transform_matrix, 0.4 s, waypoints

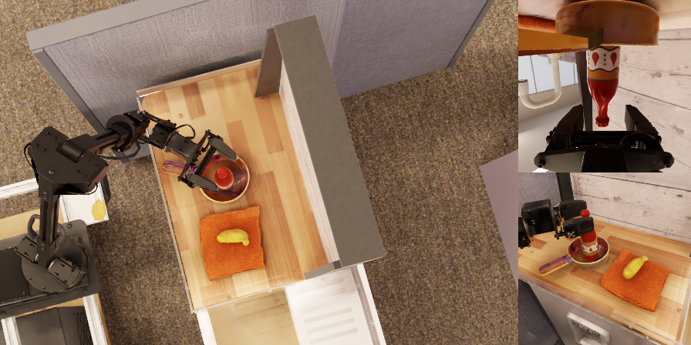R 303 79 104, 72 -69 0, 69 72 -2, 49. Camera 316 -136 1488, 3 14 -99, 97 -24 0
matrix: -0.010 0.692 0.722 0.303 -0.014 0.721 -0.692 0.079 -1.000 -0.017 0.002 0.104; gripper: 0.049

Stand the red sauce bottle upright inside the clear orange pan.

matrix: -0.010 0.687 0.727 0.294 -0.015 0.727 -0.687 0.089 -1.000 -0.018 0.003 0.123; gripper: 0.050
